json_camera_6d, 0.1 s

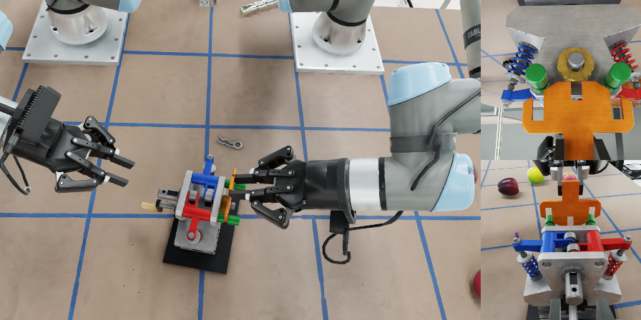R -196 21 645, 83 39 40, -17 85 -50, 29. L -2 44 620, -92 5 39, -17 85 -51, 23. Camera 799, 6 -50 -87
{"right": {"position": [-0.196, 0.021, 0.645], "rotation": [0.539, -0.343, -0.769, -0.165, 0.852, -0.496], "gripper": 0.029}, "left": {"position": [-0.002, 0.044, 0.620], "rotation": [0.355, 0.530, 0.770, -0.165, 0.846, -0.506], "gripper": 0.023}}

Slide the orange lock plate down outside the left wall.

{"right": {"position": [-0.196, 0.021, 0.645], "rotation": [0.539, -0.343, -0.770, -0.165, 0.853, -0.495], "gripper": 0.029}, "left": {"position": [-0.003, 0.047, 0.626], "rotation": [0.353, 0.533, 0.769, -0.165, 0.845, -0.509], "gripper": 0.012}}
